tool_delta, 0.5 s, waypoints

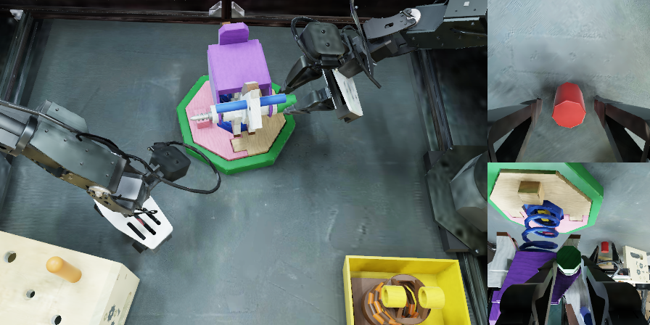R 94 560 384, -73 67 -11, 23 9 -97, 26. L -152 683 198, 0 100 0, 75 0 -66, 49. Camera 699, 4 90 44, 100 -5 0

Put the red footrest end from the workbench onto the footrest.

R500500500500500500474 L499492505503498498501
